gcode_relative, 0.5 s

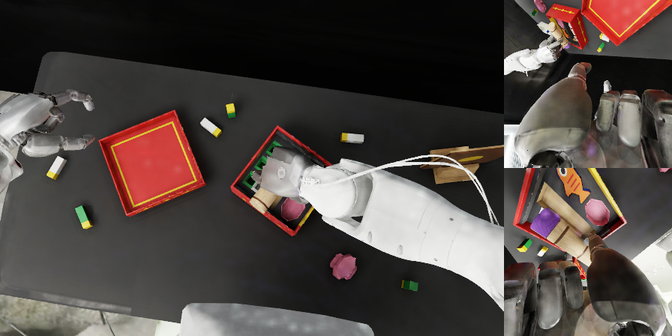R 412 17 125, 16 -2 -99, -47 -88 -6, 36, tips -51 -72 197, -49 -120 198, -26 -77 96, -8 -80 90, 10 -87 79. L 433 390 240, 19 -62 -77, 96 29 0, 48, tips -51 68 196, -50 124 197, -25 79 99, -6 81 93, 14 87 84. Camera 257 46 1030, 19 3 -98, 18 -98 0

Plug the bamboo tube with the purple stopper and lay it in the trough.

T1 G91 G1 X16.1 Y-14.1 Z1.2 A-4.1 B-4.4 C2.6 S0.0
T2 G91 G1 X0.0 Y0.0 Z0.0 A0.0 B0.0 C0.0 S49.6
